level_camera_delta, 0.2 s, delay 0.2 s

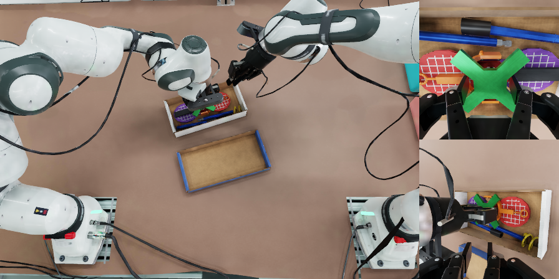R 41 843 499, -59 79 -19, 75 62 23, 26. L -74 994 494, -1 100 -3, -95 -2 -30, 62. Camera 1036, -4 94 33, 100 4 0

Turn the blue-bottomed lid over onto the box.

R500500500500500500501 L500498501501500500501
